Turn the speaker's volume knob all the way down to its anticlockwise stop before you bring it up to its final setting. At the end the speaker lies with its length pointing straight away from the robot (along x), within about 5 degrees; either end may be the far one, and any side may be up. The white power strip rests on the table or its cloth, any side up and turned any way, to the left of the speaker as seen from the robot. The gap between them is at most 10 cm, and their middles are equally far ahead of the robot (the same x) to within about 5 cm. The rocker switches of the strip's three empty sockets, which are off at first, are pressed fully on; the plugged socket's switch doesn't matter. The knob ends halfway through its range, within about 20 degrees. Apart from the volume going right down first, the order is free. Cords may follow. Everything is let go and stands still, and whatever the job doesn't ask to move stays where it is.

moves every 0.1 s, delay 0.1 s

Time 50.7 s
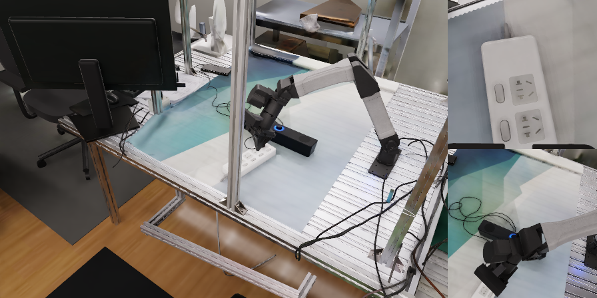C540 R529713506455586474448498585000

R504504498
hold
hold
hold
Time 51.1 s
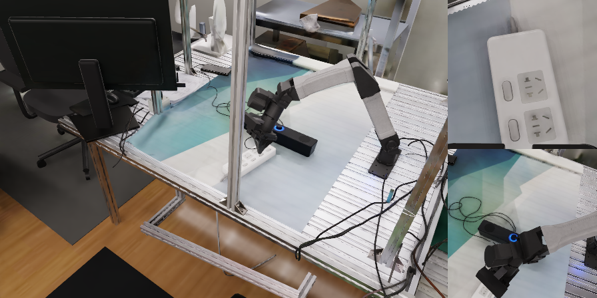C540 R531715505457587474448500586000

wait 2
R500498500
R499498500
R499498500
R499498500
R499498500
R499498500
R499498500
R499498500
R499498500
R499498500
R499498500
R499498500
R499498500
R500502500500499499500
R500506500499499498500
R501511500499499497500
R502516500500500496500
R507523500500500494500
R512529500500500492500
R511526500500500493500
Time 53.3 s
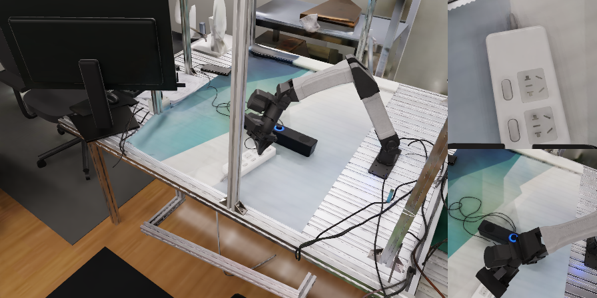C540 R531716505458587475448500586000

R511525500499499493500
R506512500500499496500
R499499500500500499500
R498488501500500502500
R497476501500500505500
R490477495500500505500
R485477490500500505500
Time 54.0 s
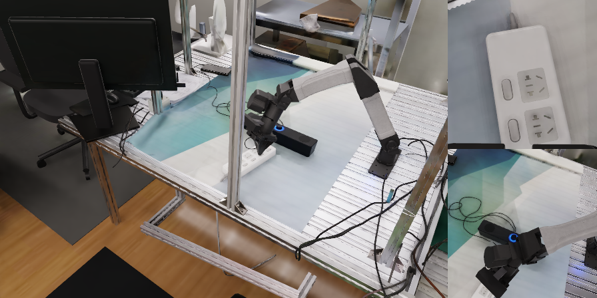C540 R531716505458587475448500586000

R485479490500500505500
R487489489500500502500
R490499491
R489504491500501498500
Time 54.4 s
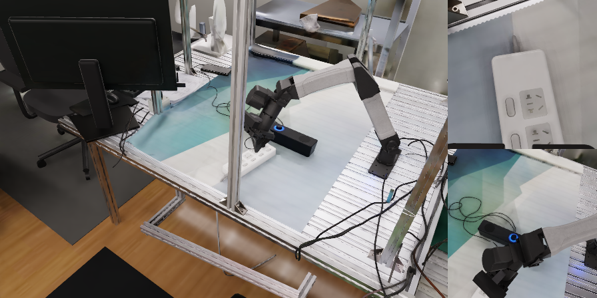C540 R527710502454585474447497585000

R491510492499501496500
R494512493499500495500
R495510494500500496500
R495510495
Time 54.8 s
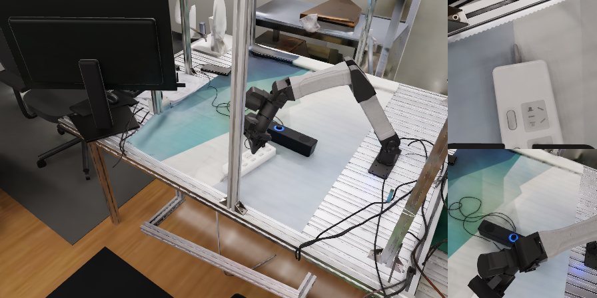C540 R524711500456586474447499585000

R495510495
R495512495
R495510497
R495508498
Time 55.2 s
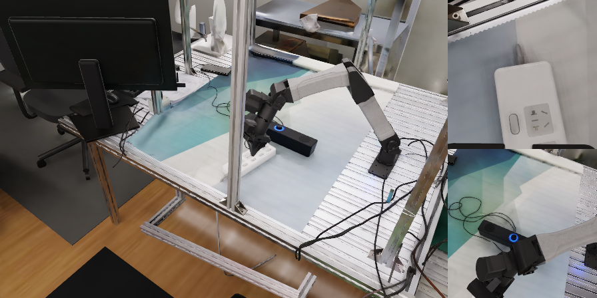C540 R524713498457586474447499585000

R495505498
R495504498
R495504498
R495504498
R497504499
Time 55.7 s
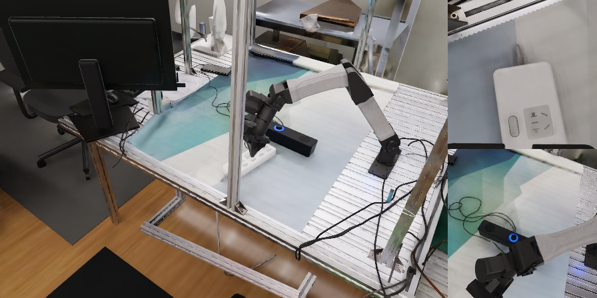C540 R523713498457587474447499585000

R499504499
hold
hold
hold
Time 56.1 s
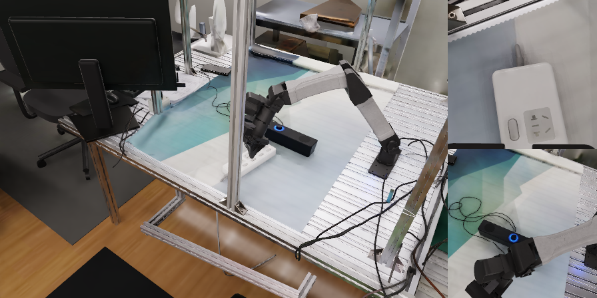C540 R523714498457587474447500585000

hold
R500504500500500499500
R501509500500500498500
R502513500500500497500
R504516500500500496500
R508519501500500495500
R513525501500500494500
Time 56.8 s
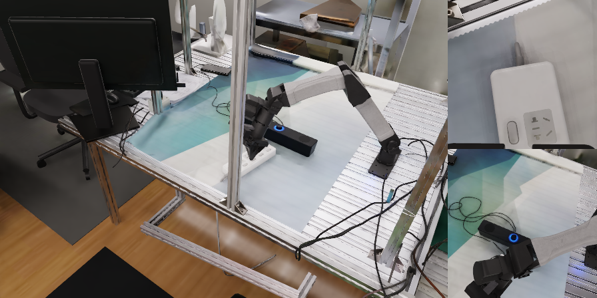C540 R523716498459587474447500585000

R513525501500500494500
R514524501500500493500
R510512501500500495500
R504499500500500498500
